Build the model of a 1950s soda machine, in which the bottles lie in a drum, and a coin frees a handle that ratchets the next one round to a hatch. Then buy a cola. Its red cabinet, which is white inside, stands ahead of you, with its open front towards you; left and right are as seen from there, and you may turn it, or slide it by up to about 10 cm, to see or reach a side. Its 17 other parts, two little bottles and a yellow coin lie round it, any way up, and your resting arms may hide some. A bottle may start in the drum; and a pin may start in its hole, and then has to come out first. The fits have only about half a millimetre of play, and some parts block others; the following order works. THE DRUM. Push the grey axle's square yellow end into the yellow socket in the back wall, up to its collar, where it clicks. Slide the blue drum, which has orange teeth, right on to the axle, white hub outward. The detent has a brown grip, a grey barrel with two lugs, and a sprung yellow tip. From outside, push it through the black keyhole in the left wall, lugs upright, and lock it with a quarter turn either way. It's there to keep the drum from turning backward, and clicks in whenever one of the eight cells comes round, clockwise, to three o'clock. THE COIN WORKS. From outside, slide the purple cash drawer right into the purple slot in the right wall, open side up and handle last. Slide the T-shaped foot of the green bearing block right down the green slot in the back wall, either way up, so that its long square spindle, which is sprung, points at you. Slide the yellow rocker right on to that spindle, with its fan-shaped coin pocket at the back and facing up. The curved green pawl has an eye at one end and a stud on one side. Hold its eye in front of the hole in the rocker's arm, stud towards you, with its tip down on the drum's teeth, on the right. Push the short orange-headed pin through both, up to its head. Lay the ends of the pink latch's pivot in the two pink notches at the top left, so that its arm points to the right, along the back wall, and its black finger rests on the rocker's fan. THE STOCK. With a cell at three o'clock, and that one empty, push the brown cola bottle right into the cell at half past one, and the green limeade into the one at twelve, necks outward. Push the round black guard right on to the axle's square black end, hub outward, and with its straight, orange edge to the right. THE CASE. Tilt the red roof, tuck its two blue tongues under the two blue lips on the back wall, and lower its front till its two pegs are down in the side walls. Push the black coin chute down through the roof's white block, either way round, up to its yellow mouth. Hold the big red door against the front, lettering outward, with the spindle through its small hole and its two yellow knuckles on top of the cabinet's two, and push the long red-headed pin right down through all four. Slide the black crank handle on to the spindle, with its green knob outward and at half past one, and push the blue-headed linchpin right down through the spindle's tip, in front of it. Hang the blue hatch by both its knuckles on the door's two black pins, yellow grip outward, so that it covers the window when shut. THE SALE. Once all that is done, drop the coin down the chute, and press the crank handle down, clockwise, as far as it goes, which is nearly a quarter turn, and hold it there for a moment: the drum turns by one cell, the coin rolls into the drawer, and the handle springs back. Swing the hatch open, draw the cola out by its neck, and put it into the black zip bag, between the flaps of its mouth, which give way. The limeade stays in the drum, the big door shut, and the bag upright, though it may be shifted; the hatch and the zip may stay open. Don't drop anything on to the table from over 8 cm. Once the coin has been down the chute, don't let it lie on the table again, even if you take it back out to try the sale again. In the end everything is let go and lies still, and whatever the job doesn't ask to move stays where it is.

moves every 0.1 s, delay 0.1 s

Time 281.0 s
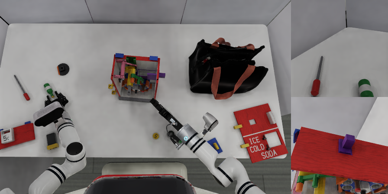C575 R505692298435520573533594503023e581636208 L402712310450549571584508554029e420640216

L497503503e492497512
L498500502499501501488
L499500500499500501488
L499501499500500500492
L500501500
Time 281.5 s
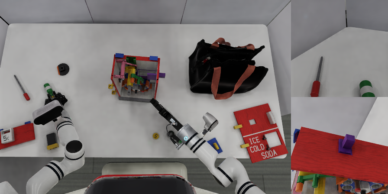C575 R505692298435520573533594503023e581636208 L401713311450549571584508554018e418639219

hold
hold
hold
L500502500
L500503500
L501501501500500500483
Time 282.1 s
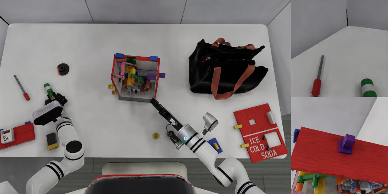C575 R505692298435520573533594503023e581636208 L401714311449550570584508554017e418639219

L502500502500501500483
L502499501500500500491
L501499501501500500491
L501500501501500500491
hold
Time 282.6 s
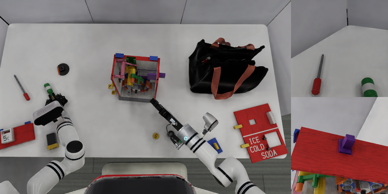C575 R505692298435520573533594503023e581636208 L401714311449550570584509554010e418639219

L502499501
hold
hold
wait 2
R488507493493499501500 L500495500
R476513486486498503500 L500490500
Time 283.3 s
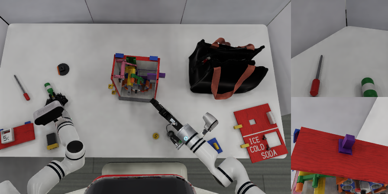C575 R505692298435521573533594502023e581636208 L402713311450549571584508554010e418639219

R479511488489498503500 L499492499
R480511489489499502500 L504489489500501498491
R475513487485499502500 L513483481501503495491e482493480
R477510488488499502500 L510487480501502496491e484493483
R481509490490499502500 L509491478501502496491
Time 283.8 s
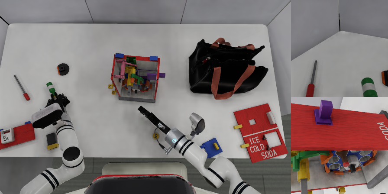C575 R493698291432534565529594481023e580636209 L407706308455549574586504550010e413637213

R479511488488499502500 L517490476502503495491
R476511487487499501500 L521488474503504494491
R482507491490499501500 L520488474503504494491
R488504494494500501500 L520489474502505494491
R492504496496500500500 L519489477502505495491
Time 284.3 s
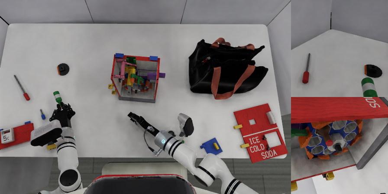C575 R484703286430544556527590465023e578638211 L418700296466550579590492544010e409634202

R495503497 L520489479502505495491
L524489479502505494491
L525489479502505493491
L527489481503506492491
L529489483503507492491e502490476
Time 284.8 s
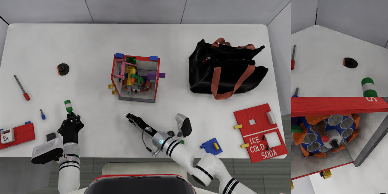C575 R483703285430545555527589463023e577638211 L431694286480550584592479534010e406629193

L530490484502507492491e505490475
L531491488502506491491
L533492492502507491491
L535492495502508491491
L520495497501505495491e508496486
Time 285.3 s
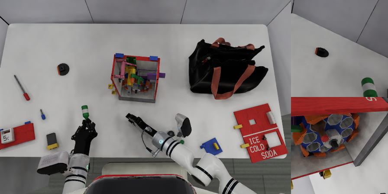C575 R483703285430545555527588462023e577638211 L448689280498548588590463522010e407626186

L521496503502505495491e511499487
L527497506502505492491
L537497508502508491491
L523497506501505495491
L522498509501505495491e508504499
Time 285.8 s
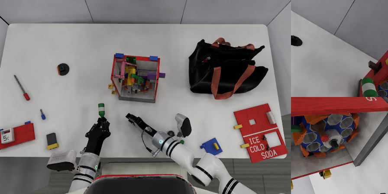C575 R483703285430545555527588462023e577638211 L460688282512545589587452512010e409627185

L528500514501506492491e509507503
L532500515501507491491
L532499518501507492491
L529499520502507493491
L526500518501505493491
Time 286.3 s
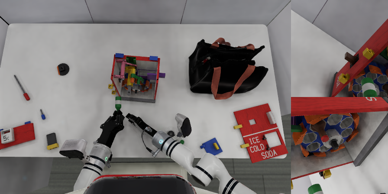C575 R483703285430545555527588462023e577638211 L475688289529540587580440501010e411631190

L517500512501504496491e506507510
L514499510500503496491e505505507
L512501509500503497491
L512500509500502496491
L509500508501502498491
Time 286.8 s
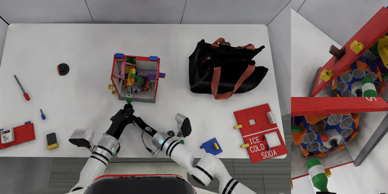C575 R483703285430545555527588462023e577638211 L484688294537537585575434496010e413634197

L507499507501502499491
L506499506
L505499505500501498491
L505500505
L504500505500501499491
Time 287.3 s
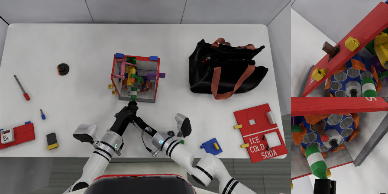C575 R483703285430545555527588462023e577638211 L487688297541536584573432494010e413636201

L505500505
L502500504
L501500502e497500506
Le497500505
hold
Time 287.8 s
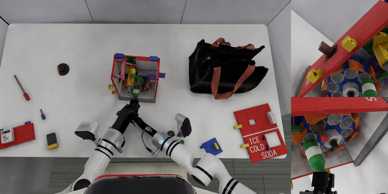C575 R483703285430545555527588462023e577638211 L489688298542535584572431493010e414636203

L498501501
L498501501
hold
hold
hold
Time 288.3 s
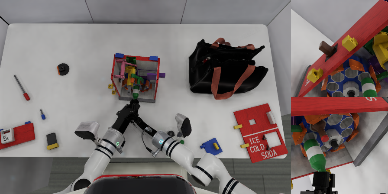C575 R483703285430545555527588462023e577638211 L489688298542535584572431493010e413636203

L500500502
L500501504498499499491
L501501505
L502499506
L502499504
L501499503
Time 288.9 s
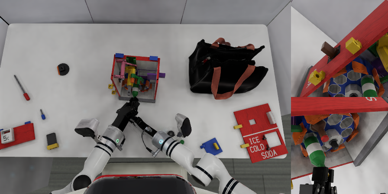C575 R483703285430545555527588462023e577638211 L488689300541537583572431495010e414637204

L502500502e497500508
L502499503e497500509
L502499503
L500499505500500500509
L500499506
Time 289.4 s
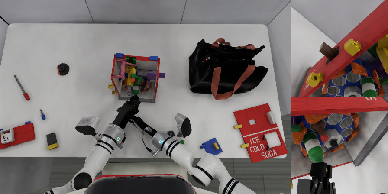C575 R483703285430545555527588462023e577638211 L489689301541537583572431495010e413637207

L501500505
L501500503
hold
hold
hold
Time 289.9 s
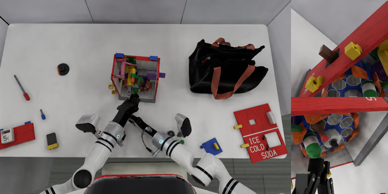C575 R483703285430545555527588462023e577638211 L489688303541537583572431495010e413637208

L501500503
L501500505
L502499506
L501499504
L501499504
L501500505e497500511
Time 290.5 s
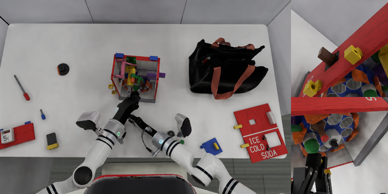C575 R483703285430545555527588462023e577638211 L489688305541537583572431495010e414637210

L502500506e497499513
L501500504
L501500503
L501500504
L501500506
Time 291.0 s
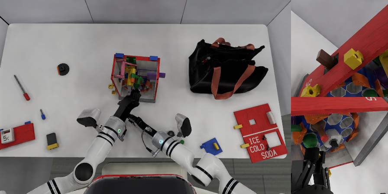C575 R483703285430545555527588462023e577638211 L490688308541537583572431495010e413637213

L501499504
L501499503
L501500503e497499509
L501500503e497498510
L501500502
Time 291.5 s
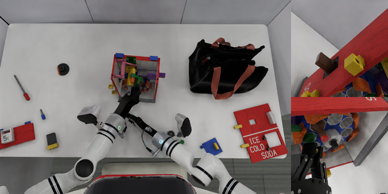C575 R483703285430545555527588462023e577638211 L490688310541537583572431495010e413637216

hold
hold
hold
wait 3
L500500500500500500514
L500500500500500500513
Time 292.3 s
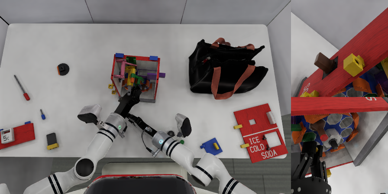C575 R483703285430545555527588462023e577638211 L490688310541537583572431495012e413637217

L500500500500500500509
hold
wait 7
L497498494
L495495489
L490496485500499501500
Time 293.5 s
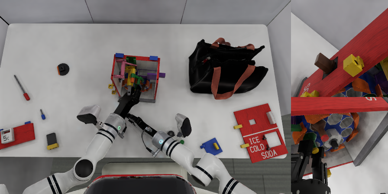C575 R483703285430545555527588462023e577638211 L489687309541537583572431495023e412637216

L485497484500499502500
L480501485500498505500
L476503487501497506500
L472507487500495507500
L467509488501494510500
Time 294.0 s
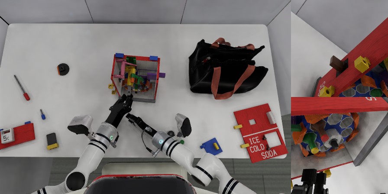C575 R483703285430545555527588462023e577638211 L480688302536539585576436497023e408634209

L478506492500496506500
L477507494500497507506
L471508495501496510506
L464512493500494511500e502497480
L478507495500496507500e504498483
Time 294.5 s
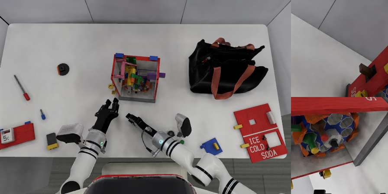C575 R483703285430545555527588462023e577638211 L468691299524543587585447503028e406633204

L477507498500496507500
L471508501500495509500
L463510502499494511500
L477507500499496507500
L477507503499496506506
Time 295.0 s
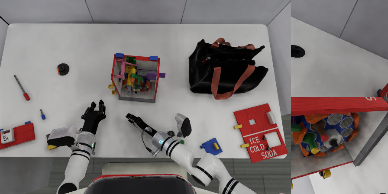C575 R483703285430545555527588462023e577638211 L452696298508546588592462511029e407632199

L471509507499495509506
L470509509499495509500
L474508511499496508500
L471509514498495509500
L471509514498495508500
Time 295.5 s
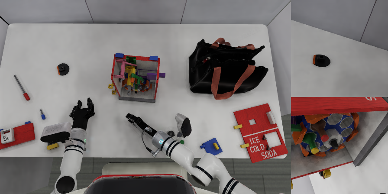C575 R483703285430545555527588462023e577638211 L437701302494549587596478519034e407633201

L474508515498496507500
L476507516498496508500
L480505515499496507500
L485505512499497505500
L490503508
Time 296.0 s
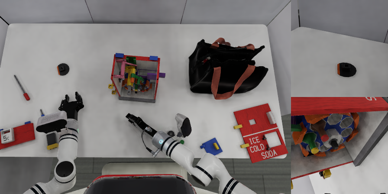C575 R483703285430545555527588462023e577638211 L424705308481550584596492527034e409635207

L493502507500499502500
L493502506500499502500
L493502506499499502500
L494501505
L495501504500499501500
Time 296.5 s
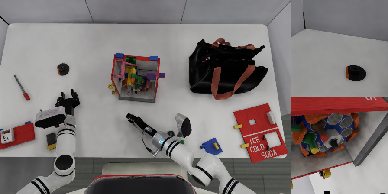C575 R483703285430545555527588462023e577638211 L420707311477550583596497528034e409635210

L495502504500499502500
L496501504
L497500504500499501500
L497501503
L499500502
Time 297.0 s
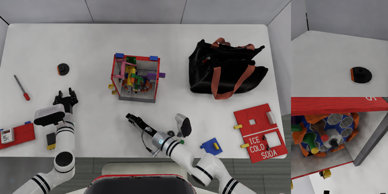C575 R483703285430545555527588462023e577638211 L417707313474550583595499530034e409635212

hold
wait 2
L497500515
L492500529
L492498533
L495500530
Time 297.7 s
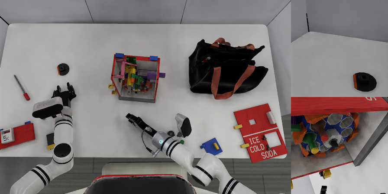C575 R483703285430545555527588462023e577638211 L415708318474550582595499531034e410636216

L494501528
L494501527
L496501525
L498500518
L499502514
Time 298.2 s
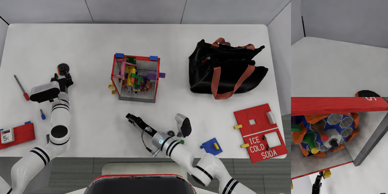C575 R483703285430545555527588462023e577638211 L410709333474550582595500531034e411635228

L499505512
L500503510
L502502509
L500503508
L500502507
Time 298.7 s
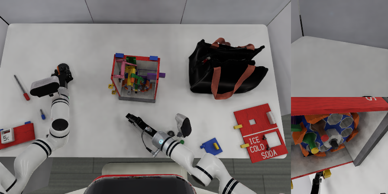C575 R483703285430545555527588462023e577638211 L409711337474550582595499531034e413634233

L501501507
L501501505
L501501505
L501502505
L501502505
